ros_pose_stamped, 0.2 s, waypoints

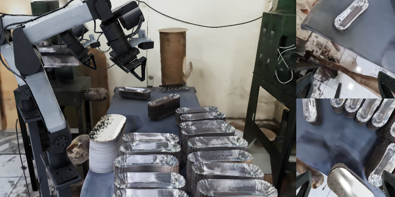R 273 -307 295, 45 2 -89, -2 -100 -3, 98. L 297 154 216, 57 -4 -82, -8 -100 -1, 89. Camera -151 -1054 554, 50 78 -38, 84 -54 0
right_pose: {position: {x: 0.2732, y: -0.3074, z: 0.2950}, orientation: {x: -0.973, y: 0.015, z: -0.229, w: 0.013}}
right_gripper: {position: 0.0982}
left_pose: {position: {x: 0.2966, y: 0.1541, z: 0.2156}, orientation: {x: 0.953, y: -0.038, z: 0.300, w: 0.008}}
left_gripper: {position: 0.0889}

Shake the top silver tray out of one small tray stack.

left_pose: {position: {x: 0.3272, y: 0.1003, z: 0.1981}, orientation: {x: 0.924, y: 0.014, z: 0.382, w: -0.002}}
left_gripper: {position: 0.0881}
